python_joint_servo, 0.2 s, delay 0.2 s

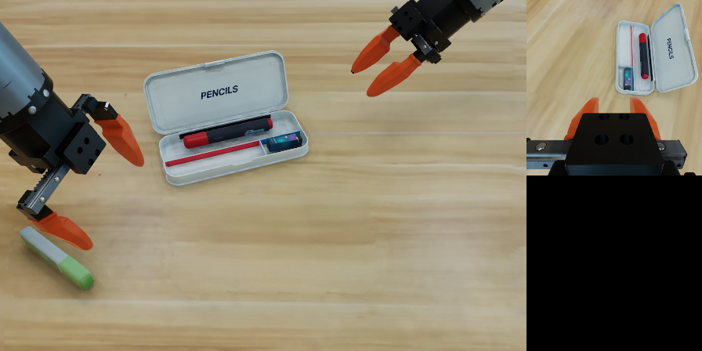R joints 17 144 -136 77 45 -96, 452 -85 132, -15 70 -70, 92 36 16, 35. L joints -31 96 -68 47 -14 78, 250 181 133, 7 -34 -94, 92 -34 19, 91. Camera -62 14 488, 70 4 -72, 4 -100 -2
right.servo_j([0.303, 2.508, -2.376, 1.347, 0.787, -1.671])
right.gripper.move(0.035)
left.servo_j([-0.548, 1.673, -1.183, 0.825, -0.240, 1.359])
left.gripper.move(0.091)

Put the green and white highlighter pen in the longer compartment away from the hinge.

right.gripper.move(0.036)
left.servo_j([-0.344, 1.828, -1.158, 0.866, -0.237, 1.725])
